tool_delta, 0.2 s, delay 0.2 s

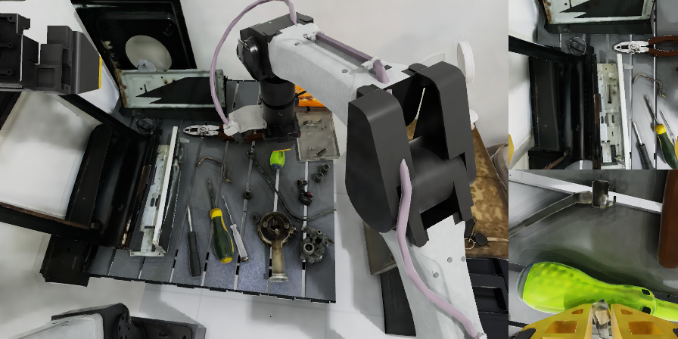R 22 519 335, 2 100 -4, -13 4 99, 9. L -253 236 254, 3 88 48, 100 1 -8, 94. Camera 558, -5 88 46, 100 6 0

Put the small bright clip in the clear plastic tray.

R445514473491504531496 L500500500
